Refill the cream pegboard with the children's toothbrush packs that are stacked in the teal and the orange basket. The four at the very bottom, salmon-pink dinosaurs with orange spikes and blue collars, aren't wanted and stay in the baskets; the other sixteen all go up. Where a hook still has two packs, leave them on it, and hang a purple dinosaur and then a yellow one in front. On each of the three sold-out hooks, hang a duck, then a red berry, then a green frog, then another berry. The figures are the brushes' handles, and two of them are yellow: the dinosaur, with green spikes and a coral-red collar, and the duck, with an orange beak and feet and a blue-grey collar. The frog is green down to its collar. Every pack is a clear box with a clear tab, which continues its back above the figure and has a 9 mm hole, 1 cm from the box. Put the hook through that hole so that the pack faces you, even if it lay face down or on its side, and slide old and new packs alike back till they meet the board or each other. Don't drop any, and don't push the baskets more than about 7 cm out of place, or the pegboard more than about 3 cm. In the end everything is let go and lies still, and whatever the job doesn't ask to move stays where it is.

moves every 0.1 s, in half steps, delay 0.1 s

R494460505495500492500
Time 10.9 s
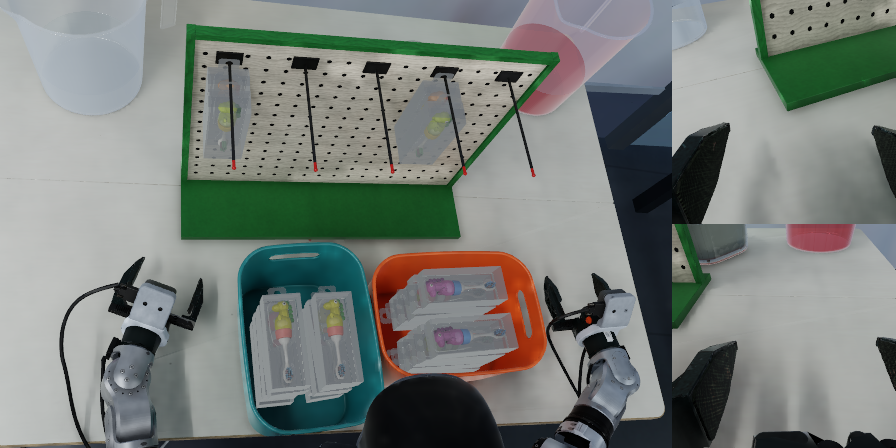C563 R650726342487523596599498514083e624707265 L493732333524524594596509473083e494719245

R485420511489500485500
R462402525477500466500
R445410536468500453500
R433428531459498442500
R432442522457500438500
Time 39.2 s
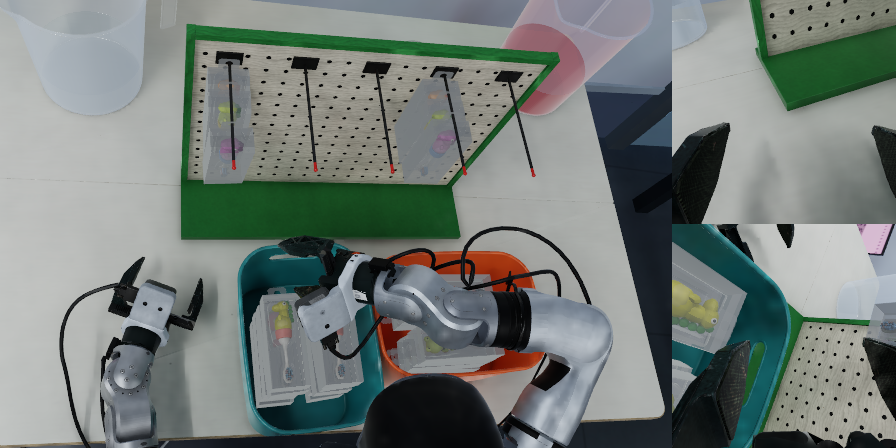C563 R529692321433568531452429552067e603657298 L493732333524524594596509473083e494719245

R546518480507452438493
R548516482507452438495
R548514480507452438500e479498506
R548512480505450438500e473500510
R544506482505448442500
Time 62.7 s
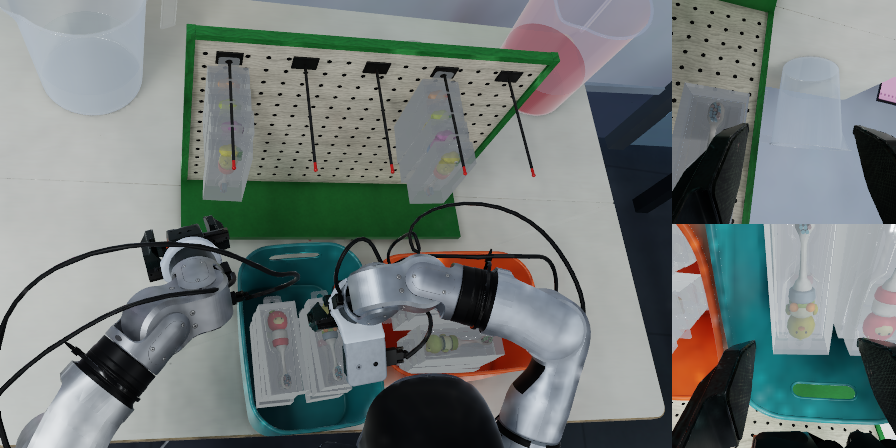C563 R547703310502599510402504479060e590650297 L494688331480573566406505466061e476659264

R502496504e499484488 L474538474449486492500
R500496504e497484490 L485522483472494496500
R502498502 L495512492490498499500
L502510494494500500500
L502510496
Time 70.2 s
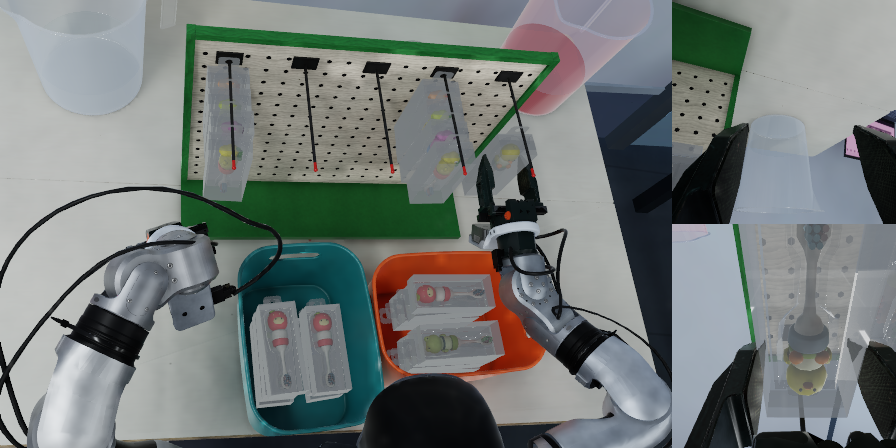C563 R597675364489491599401501489048e625667283 L490694327479589542410499457061e478659269

R501498588500506500490
R503496587
R505496563
R511494539
R506496519
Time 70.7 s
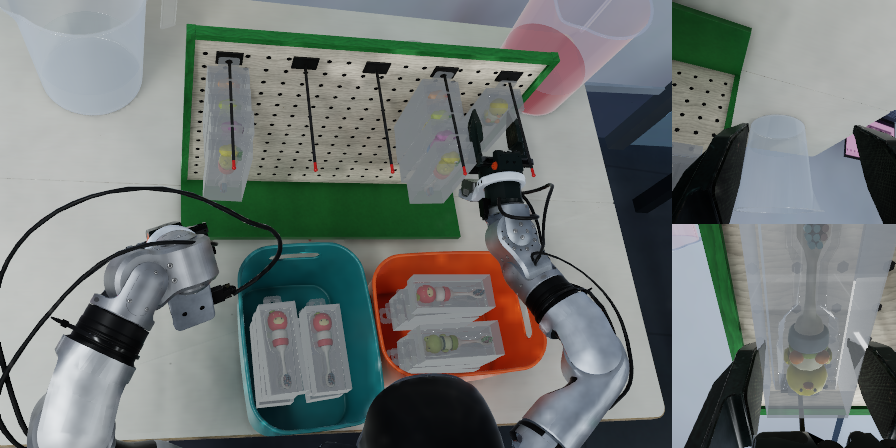C563 R595676381491491599400501491048e616670295 L490694327479589542410499457061e478659269

R507494509
R508494505
R506496502
R508494503
R506494502
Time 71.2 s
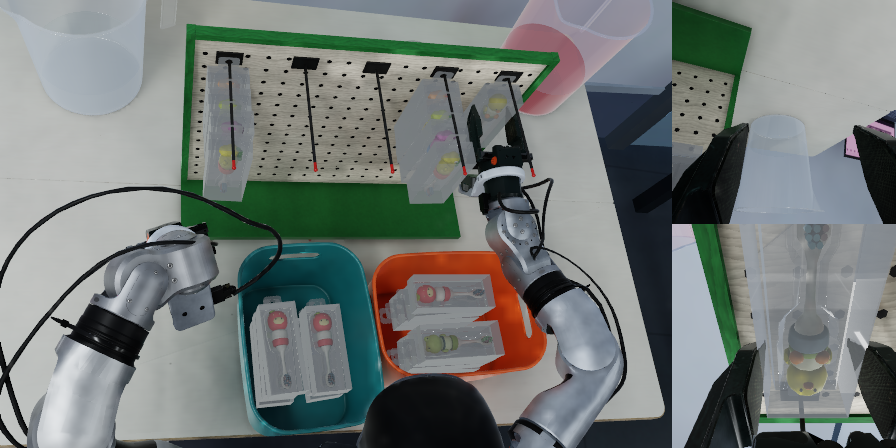C563 R595676382490491599400501490048e614671296 L490694327479589542410499457061e478659269

R506496502
R506496502e502506498
R506496502
R506496500
R504496500
R504496500
R504496500
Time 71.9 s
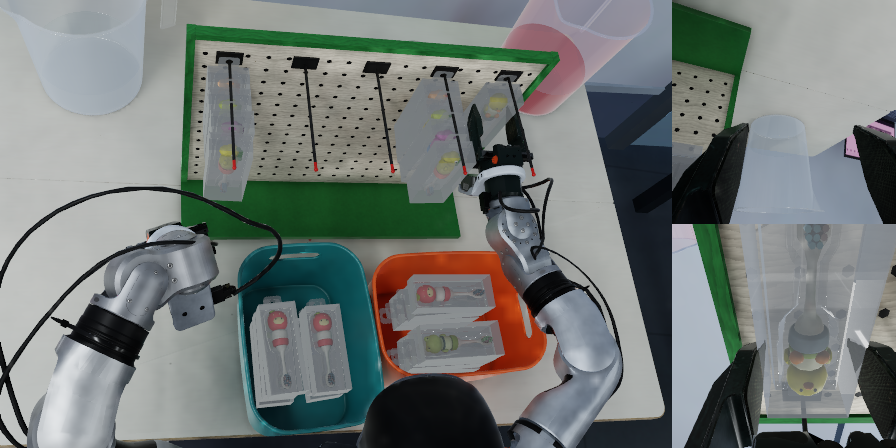C563 R595676383491491599400500491048e615672296 L490694327479589542410499457061e478659269

R504496500
R504496500
R504496500
R504496500502502498520
R504496500502502498520
R504496500502502498517
R500496500
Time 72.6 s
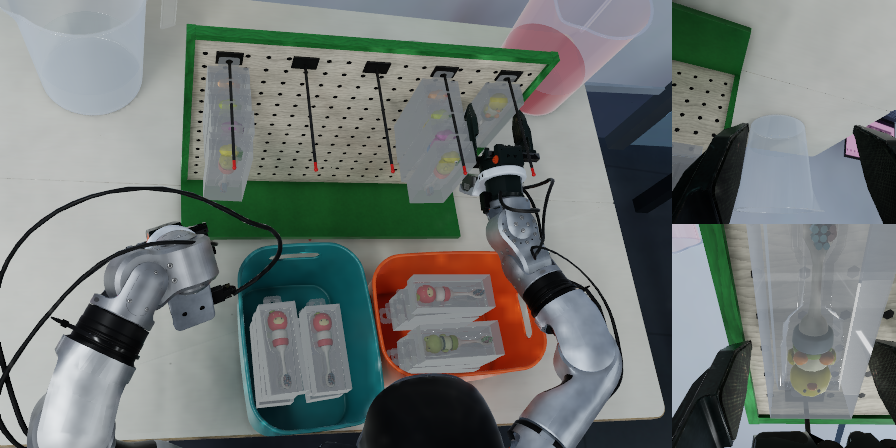C563 R596676383492491599400501492066e615671295 L490694327479589542410499457061e478659269

R500496500
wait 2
R503500466494500500500
R504502430488500499500
R505522396468496495500
R494548381449492492500
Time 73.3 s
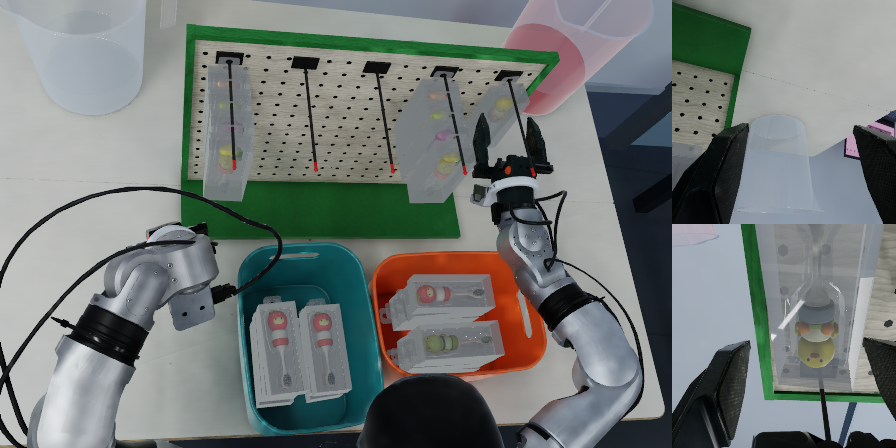C563 R600674376495494600400501495067e620669289 L490694327479589542410499457061e478659269

R487568372433488490500
R475584369425486490500
R438590372421482489500
R410584376419480487500
R381576388421480487500
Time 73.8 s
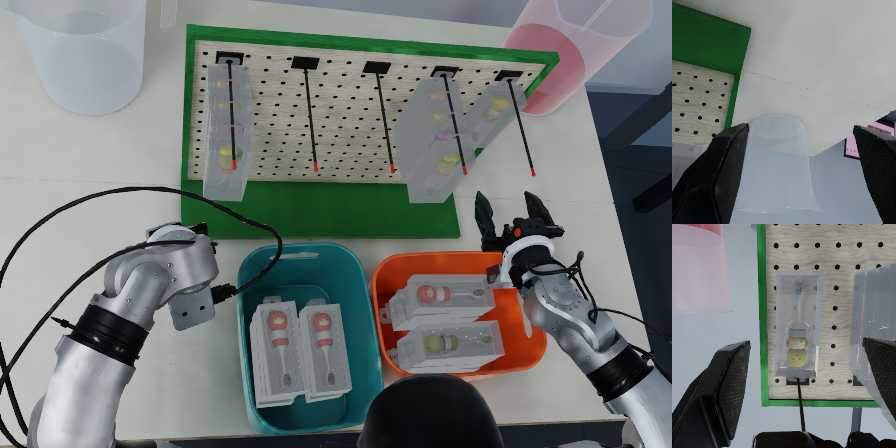C563 R597683350490538592401503489067e628662273 L490694327479589541410499457061e478659269

R376568395423482488500
R366558403427484490493
R369550407428490492493e424474592
R371542415430498494495e404480592
R370532419434502497500
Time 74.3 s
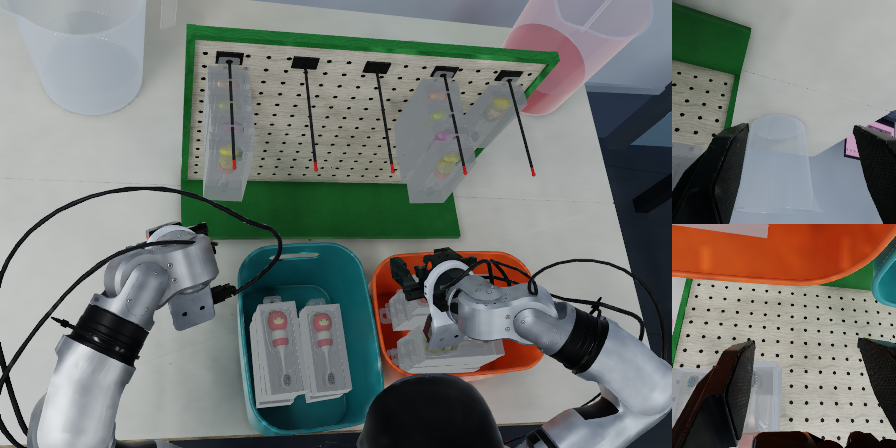C563 R568695329487580559404504473061e616655286 L490694327479589541410499457061e478659269

R368524421438506495500
R372526423440510495500
R370526423442514495500
R372524425444518495500
R418510453464514497500
